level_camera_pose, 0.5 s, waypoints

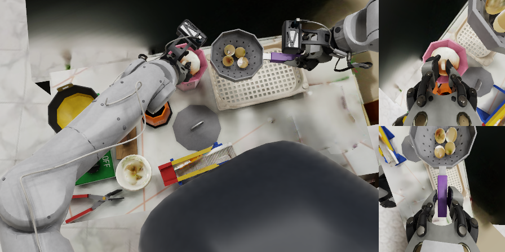R 248 814 352, -58 81 4, 8 0 100, 24. L -14 878 367, 30 78 55, 76 16 -63, 12. Camera 1011, 0 98 21, 100 0 0
R562703338442581504508500600024 L497719342530578555576516437012

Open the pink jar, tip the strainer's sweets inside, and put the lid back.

R562703338442581504508501600000 L495710337533579552570516431000
